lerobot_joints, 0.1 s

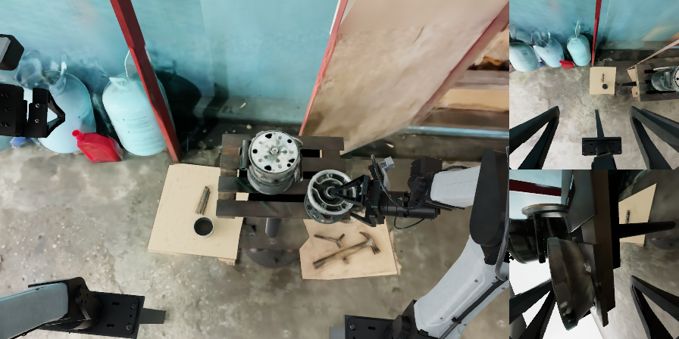R joints -10 117 45 -22 -64 -3, 288 -209 -5, 13 89 -44, -8 -43 -90, 97. L joints 13 76 97 -83 7 12, 273 351 310, 48 -1 -88, -2 -100 0, 98. Camera 7 -26 760, 41 4 -91, 9 -100 0
{"right_j1.pos": -10.0, "right_j2.pos": 117.3, "right_j3.pos": 45.4, "right_j4.pos": -21.6, "right_j5.pos": -63.7, "right_j6.pos": -2.9, "right_grip.pos": 99, "left_j1.pos": 12.9, "left_j2.pos": 76.2, "left_j3.pos": 97.4, "left_j4.pos": -83.4, "left_j5.pos": 6.8, "left_j6.pos": 12.2, "left_grip.pos": 100}

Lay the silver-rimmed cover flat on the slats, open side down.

{"right_j1.pos": -9.9, "right_j2.pos": 120.0, "right_j3.pos": 45.2, "right_j4.pos": -18.0, "right_j5.pos": -63.7, "right_j6.pos": -2.8, "right_grip.pos": 100, "left_j1.pos": 12.9, "left_j2.pos": 76.2, "left_j3.pos": 97.4, "left_j4.pos": -83.4, "left_j5.pos": 6.8, "left_j6.pos": 12.2, "left_grip.pos": 100}
